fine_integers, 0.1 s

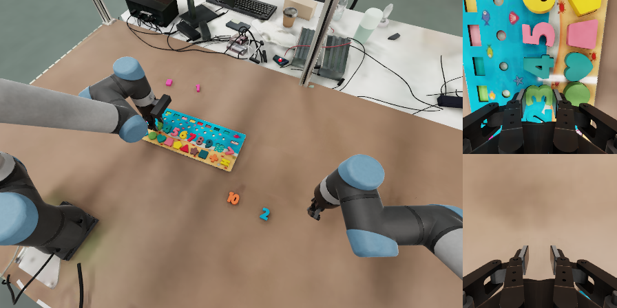R 419 -168 68, 0 0 -100, -100 10 0, 29. L 478 496 27, 0 1 -100, -100 -6 0, 33. Camera 156 -2 760, 40 20 -89, 44 -90 0
41872,-16775,6832,21097,-23259,-61,2930,47820,49591,2707,-22856,21475,84,3265

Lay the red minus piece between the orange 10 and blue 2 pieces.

44312,-24254,7149,20686,-23603,-62,2920,47809,49593,3859,-22858,21476,-29,0
